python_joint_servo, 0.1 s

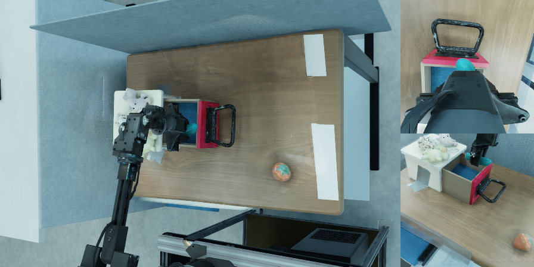R joints 2 21 -6 0 81 86, 356 16 132, -11 0 -99, -99 -12 11, 23. Camera 380 -479 913, -3 50 -87, 5 -86 -50
arm.servo_j([0.033, 0.369, -0.111, 0.000, 1.407, 1.497])
arm.gripper.move(0.023)

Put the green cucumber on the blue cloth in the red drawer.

arm.servo_j([0.107, 0.425, -0.134, 0.006, 1.398, 1.668])
arm.gripper.move(0.013)
